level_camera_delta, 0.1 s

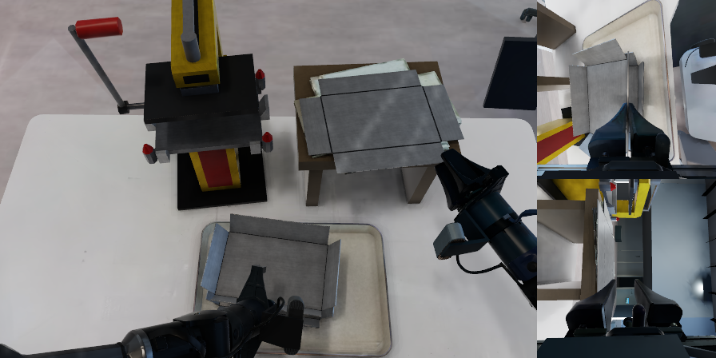R 258 614 364, -45 2 89, 0 -100 2, 28. L -21 771 183, 33 86 38, -14 44 -89, 2. Camera 878, -3 87 49, 100 3 0

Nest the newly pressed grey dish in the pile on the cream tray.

R496533506498491497501 L501526500498497501498
